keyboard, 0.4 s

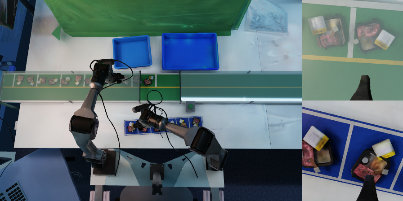R -46 1169 160, -3 100 0, 96 3 29, 51. L -227 1111 384, 2 99 11, 100 -2 5, 56. Camera 1231, -2 97 24, 100 2 0

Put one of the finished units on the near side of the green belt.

R> a34 f4 s12 q3 z7 L> x1
